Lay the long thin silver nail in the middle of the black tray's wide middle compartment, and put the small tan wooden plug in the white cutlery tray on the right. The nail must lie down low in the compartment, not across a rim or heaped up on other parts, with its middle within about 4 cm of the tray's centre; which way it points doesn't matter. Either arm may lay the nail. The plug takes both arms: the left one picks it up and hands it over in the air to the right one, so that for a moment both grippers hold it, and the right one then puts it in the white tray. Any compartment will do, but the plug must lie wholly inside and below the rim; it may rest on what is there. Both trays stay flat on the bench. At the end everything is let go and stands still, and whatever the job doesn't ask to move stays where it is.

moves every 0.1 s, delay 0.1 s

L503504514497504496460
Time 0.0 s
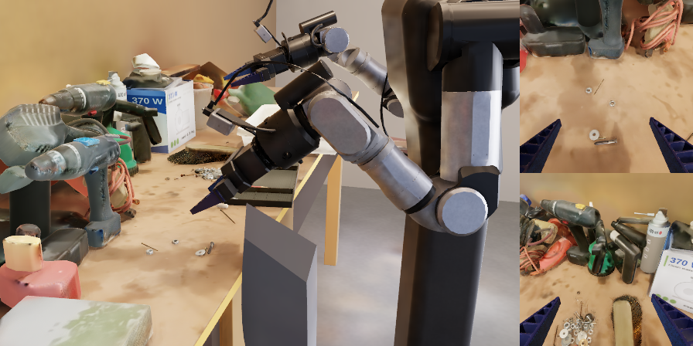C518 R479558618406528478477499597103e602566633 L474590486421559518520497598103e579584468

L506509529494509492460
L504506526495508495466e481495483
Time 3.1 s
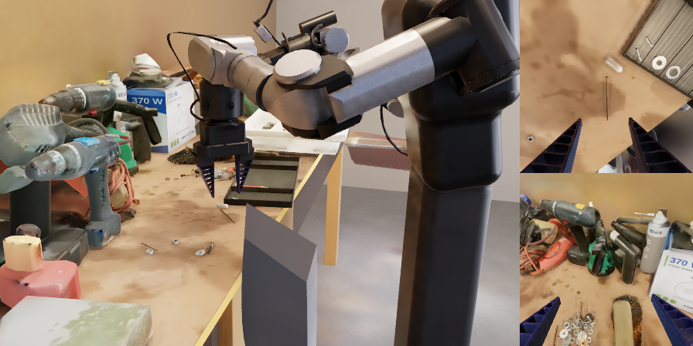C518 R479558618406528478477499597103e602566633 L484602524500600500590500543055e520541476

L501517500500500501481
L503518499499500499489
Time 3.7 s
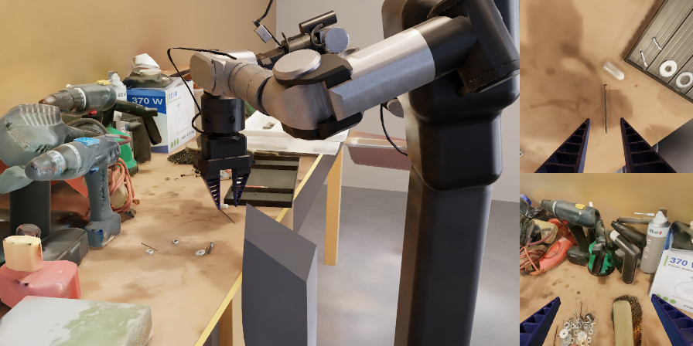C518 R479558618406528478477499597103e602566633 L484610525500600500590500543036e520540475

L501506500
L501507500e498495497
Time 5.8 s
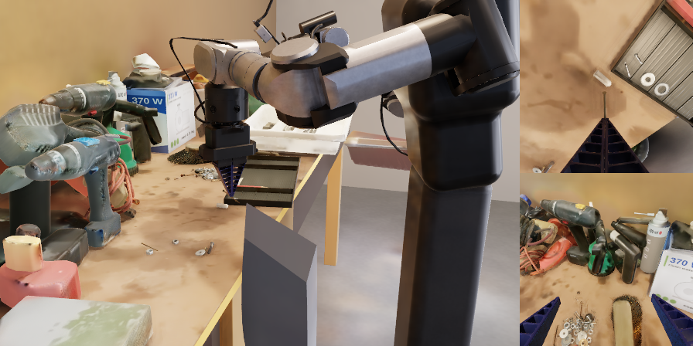C518 R479558618406528478477499597103e602566633 L487605532501600503586498551002e518535478

L506493521503494499498
L507497522503493499498
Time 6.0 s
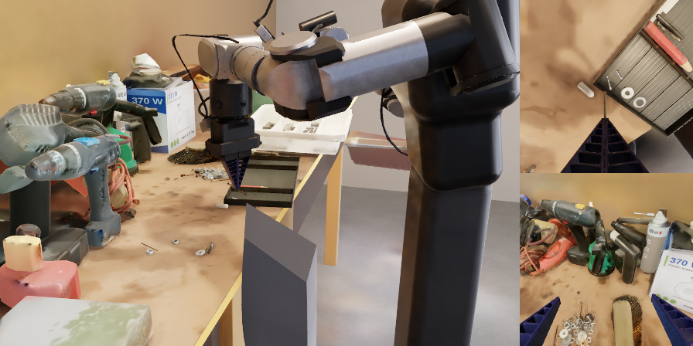C518 R479558618406528478477499597103e602566633 L489603538502600505583495556002e518534481

L509498529504489498498
L512497536504489498498
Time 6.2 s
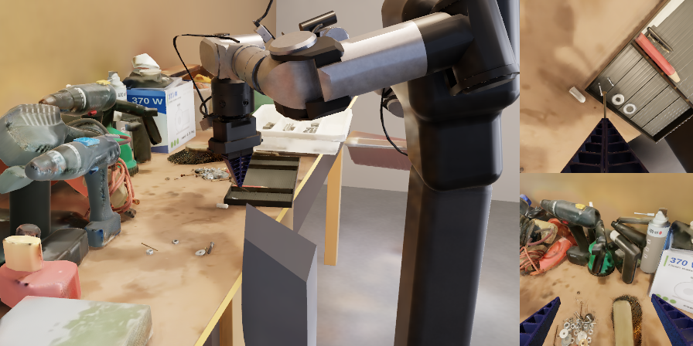C518 R479558618406528478477499597103e602566633 L491603543503600508579493561002e518534483

L507497522503493499499e499492511
L507497523504492499498e499492509
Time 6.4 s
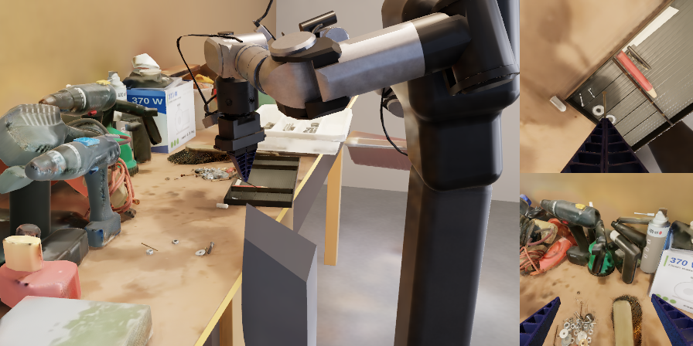C518 R479558618406528478477499597103e602566633 L493603549504599511574490567002e518534487

L507497527504487499498
L510498528504490498498
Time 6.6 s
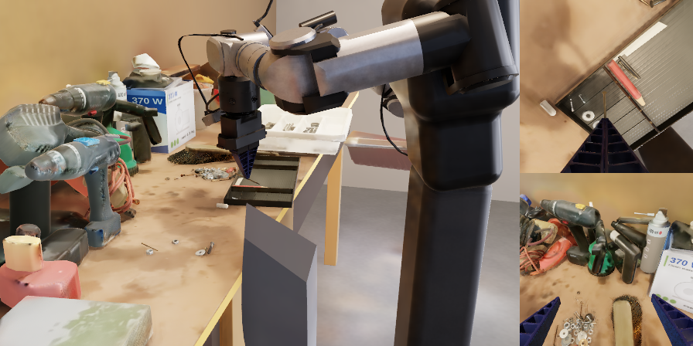C518 R479558618406528478477499597103e602566633 L495603554503599514568488572002e518533489

L508497527504488498498
L509497530506483497498
